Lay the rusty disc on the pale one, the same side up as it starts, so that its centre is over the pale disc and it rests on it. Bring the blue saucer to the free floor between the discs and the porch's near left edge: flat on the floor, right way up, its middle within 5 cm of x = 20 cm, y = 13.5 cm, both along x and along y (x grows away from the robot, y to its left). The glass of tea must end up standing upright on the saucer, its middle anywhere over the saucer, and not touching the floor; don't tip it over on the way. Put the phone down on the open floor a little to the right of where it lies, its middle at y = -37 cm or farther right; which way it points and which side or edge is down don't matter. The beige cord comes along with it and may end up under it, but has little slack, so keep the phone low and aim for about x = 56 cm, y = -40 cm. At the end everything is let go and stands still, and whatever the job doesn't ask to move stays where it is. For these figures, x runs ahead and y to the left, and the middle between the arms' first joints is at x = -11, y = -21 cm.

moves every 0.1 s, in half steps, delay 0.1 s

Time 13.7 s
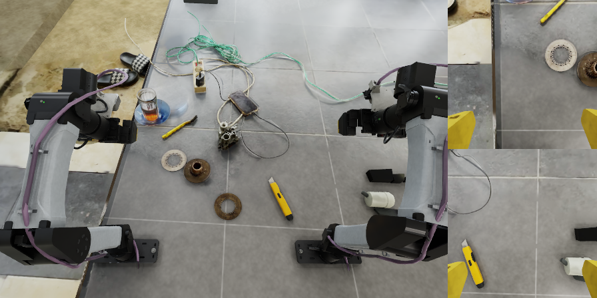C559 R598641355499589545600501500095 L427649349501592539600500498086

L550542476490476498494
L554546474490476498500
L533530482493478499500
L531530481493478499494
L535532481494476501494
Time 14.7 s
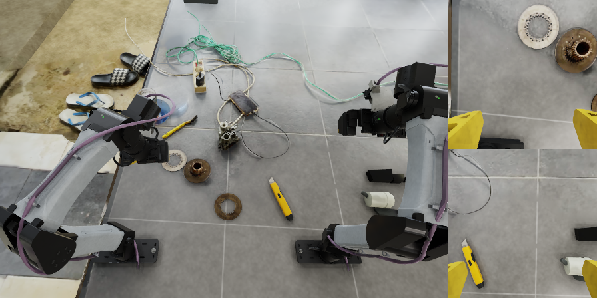C559 R598641355499589545600501500095 L448666340499596526599498511072

L537538480490484503500
L534536483492480502493
L538540482491480500493
L552552475487482502500
L537540480490484503500
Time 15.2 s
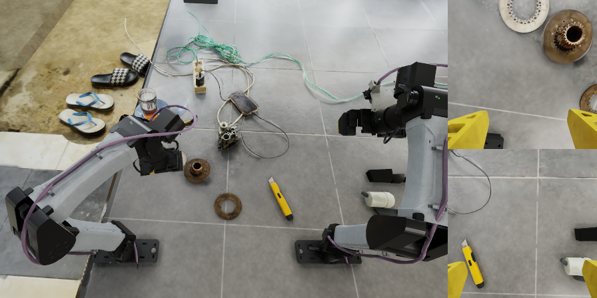C559 R598641355499589545600501500095 L459674336499598520599498516064

L539540479489482501494
L544540476488482499494
L556552469484482499500
L541542474487486500500
L539540475487484500494
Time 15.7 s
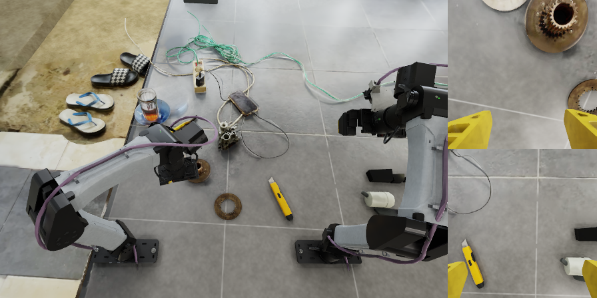C559 R598641355499589545600501500095 L470683332498599514598499522059

L545542474486484498494
L556552469482484500500
L542542471485488501500
L541540474487486500494
L544542472487486500494
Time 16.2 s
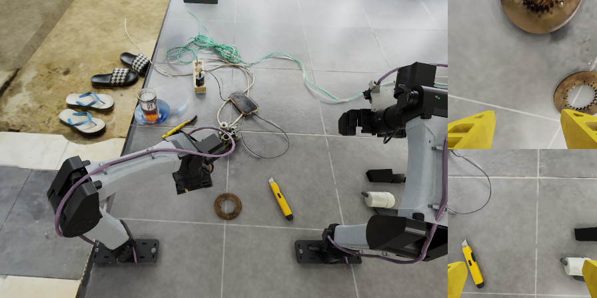C559 R598641355499589545600501500095 L480691329499600507596499528052

L550550469486486503500
L551556468486488503500
L547550473489488501500
L542540477493490499500
L530530483496492500500
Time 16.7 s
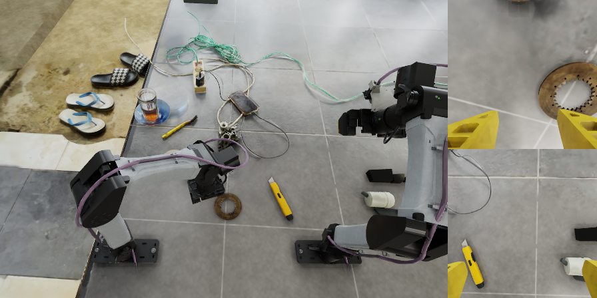C559 R598641355499589545600501500095 L490701324499600501595500532048

L522526485496492502500
L515524486495494504500
L511524486495496504500
L509522487494496505500
L507518488495496504500
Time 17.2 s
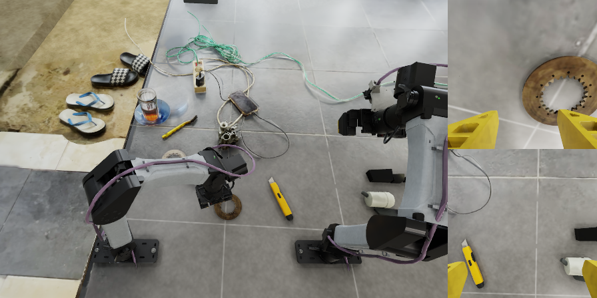C559 R598641355499589545600501500095 L496706322501600501594499534048

L503516488496496506500
L503514488496498506500
L501516488496498506500
L499516489495498507500
L497512490495498507500
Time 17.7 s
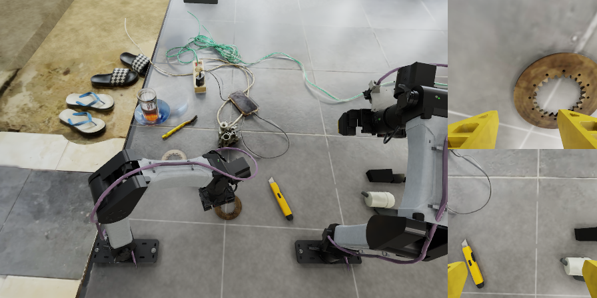C559 R598641355499589545600501500095 L498708322502600501594498534048

L493508490495498507500
L493504490496498506500
L493502490496498506500
L491502491496498506500
L491502491496498506500
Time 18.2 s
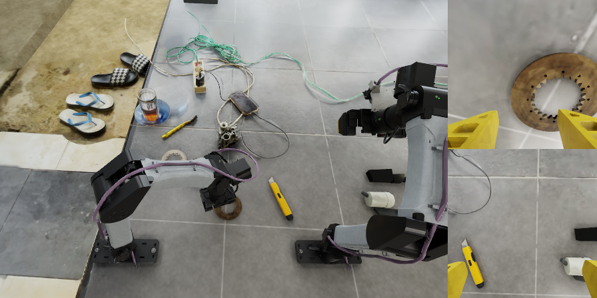C559 R598641355499589545600501500095 L499709322502600500594498534048

L489502492496498506500
L489502492496498506500
L492500493496500506500
L496500495
hold
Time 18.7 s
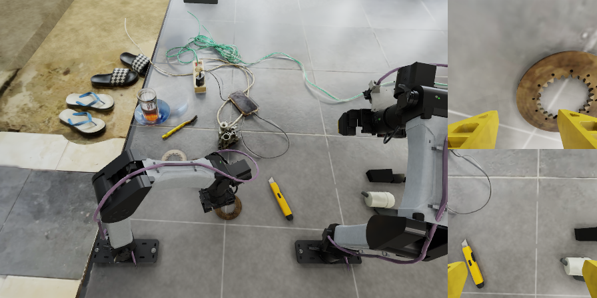C559 R598641355499589545600501500095 L498710320499600499594501535048

hold
hold
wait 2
L503506501
L503516501
L504524500
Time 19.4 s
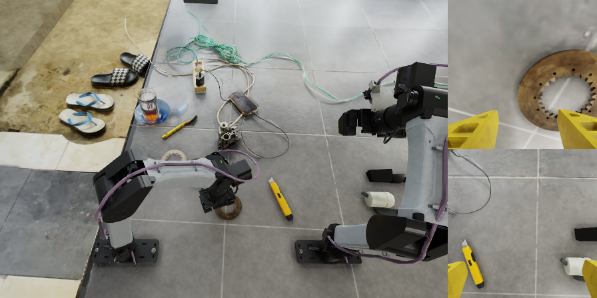C559 R598641355499589545600501500095 L497710320498600498594502535048

L507530501
L505526502
L503526501
L500526500
L500528500
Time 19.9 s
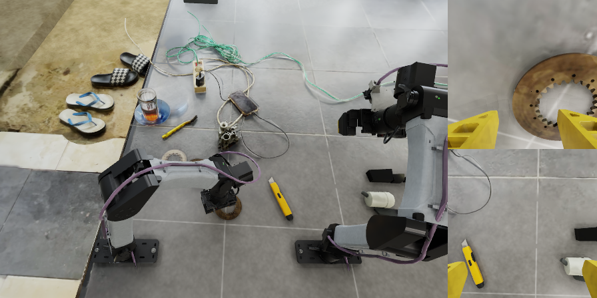C559 R598641355499589545600501500095 L499713321498600498594502535048

L499526498
L499526498
L499520498
L497518499
L497514499
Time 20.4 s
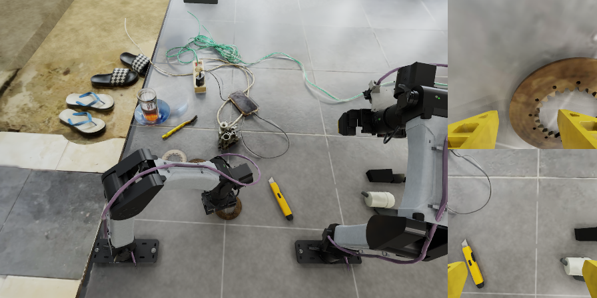C559 R598641355499589545600501500095 L499716321498600498594502534048

L496514497
L495512498
L495512498
L496510497
L500506500
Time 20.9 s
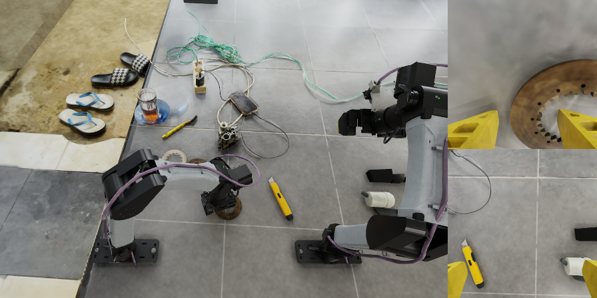C559 R598641355499589545600501500095 L498717320498600498594502534048

L500504500
L500506500
L500506500
L500506500
L500506500
L500506500
L500506500
L500506500
L500506500
L500504500502500499460
L500504500502500499460
L492504497499500503473
L489504496499500503476
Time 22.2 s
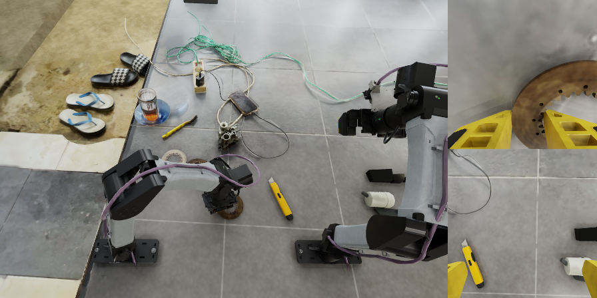C559 R598641355499589545600501500095 L500717321500600499594500535025

L491504495499500503476
L491504495499500503476
L489500496
L489494496
L488476499
L487460500
L477430507497496504490
L470398517
L457376536502492499490
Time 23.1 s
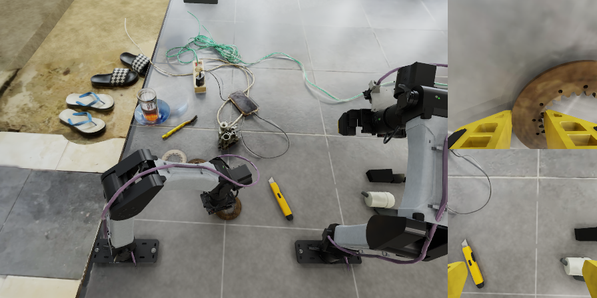C559 R598641355499589545600501500095 L497715320497600497594504535025

L446368553505490496490
L430392558503490496490
L422420555500490500490
L427442546501494502490
L431454547502496499490
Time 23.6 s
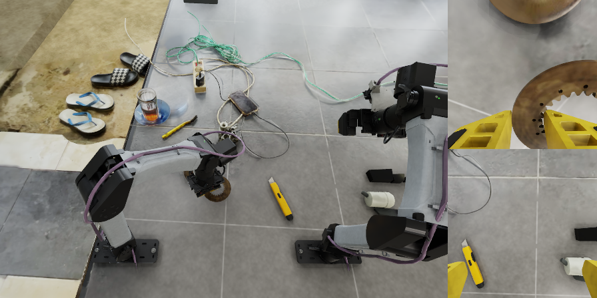C559 R598641355499589545600501500095 L487700330498600497589503546025

L433458550504496498490
L430462556505494496490
L425468556504494498490
L424470554504496498490
L424472554504496498490
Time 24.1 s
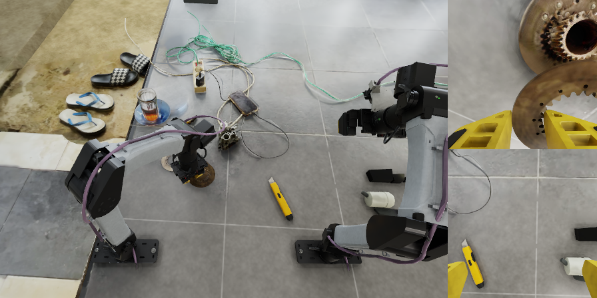C559 R598641355499589545600501500095 L474699342498600496584503554025

L424474554505496497490
L427474555505496497490
L431476555505496497490
L435486558505496497490
L437494564506496499490
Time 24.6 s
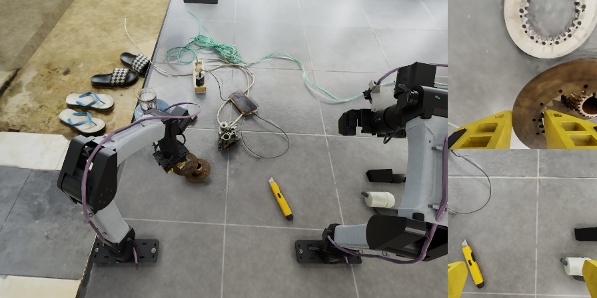C559 R598641355499589545600501500095 L458699351499600496579503562025

L455496553506500499490
L467504547508502498490
L476508543510504497490
L478512542510502497490
L481506534508502498490
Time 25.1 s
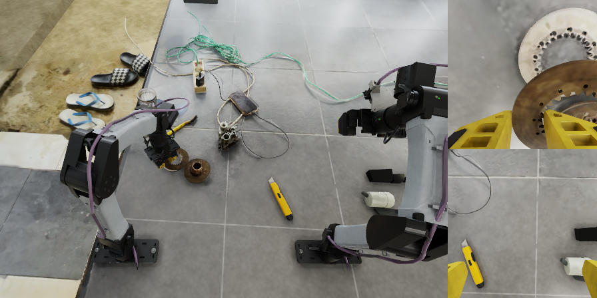C559 R598641355499589545600501500095 L450703358499600495576504565025

L485506525508502498490
L487506520506504499490
L486506518506504499490
L486506518
L488504517
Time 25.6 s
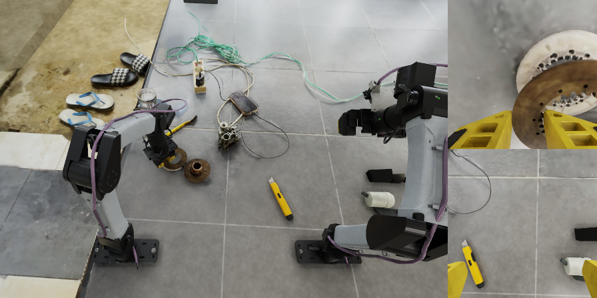C559 R598641355499589545600501500095 L448708361500600496576503565025

L490498516
L490498516
L488500517504500500490
L489500514
L491496513
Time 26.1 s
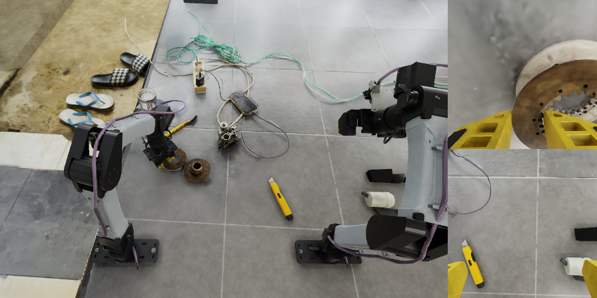C559 R598641355499589545600501500095 L447711362500600496576502565025

L492490511
L493486512
L492486511
L492486511
L494486510
L495486509
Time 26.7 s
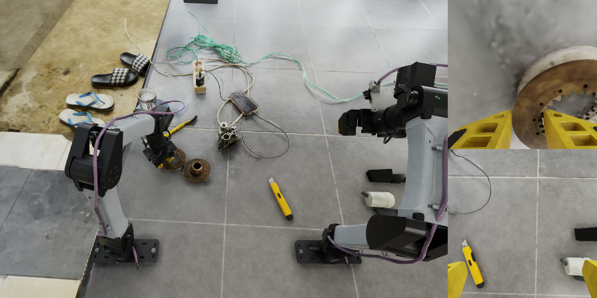C559 R598641355499589545600501500095 L446712362500600496576502565025

L499486507
L500486509
L499488507
L500490504
L497494499
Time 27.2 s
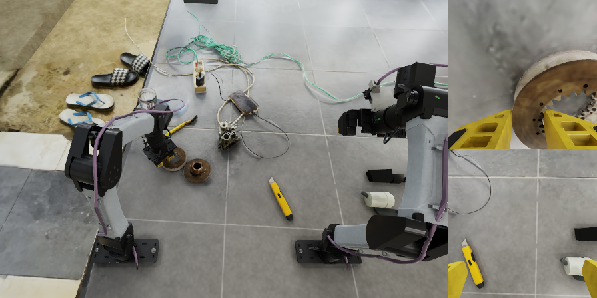C559 R598641355499589545600501500095 L446711363500600497576501565025

L499494498
L499494498
hold
hold
hold
